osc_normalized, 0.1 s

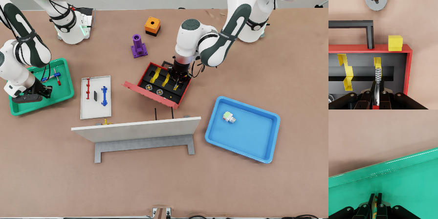R 409 -606 25, 0 0 -100, 10 -99 0, 9. L 352 92 57, 22 -10 -97, 44 90 1, 9. Camera 850 35 1043, -33 -1 -94, 0 100 -1

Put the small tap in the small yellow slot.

[0.000, 0.000, 0.000, 0.000, 0.000, 0.000, 1.00, 0.000, 0.000, 0.000, 0.000, 0.000, 0.000, 0.99]
